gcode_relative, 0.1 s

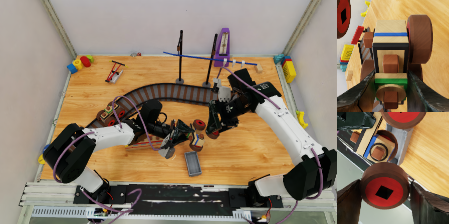R 199 -129 198, 5 58 -81, 33 -78 -54, 51. L 204 -48 141, -24 -93 -27, -43 35 -83, 31. Camera -178 10 953, 51 3 -86, 2 -100 -2

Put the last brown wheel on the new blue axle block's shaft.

T1 G91 G1 X0.0 Y0.0 Z0.0 A0.0 B0.0 C0.0 S38.7
T2 G91 G1 X0.0 Y0.0 Z0.0 A0.0 B0.0 C0.0 S19.0
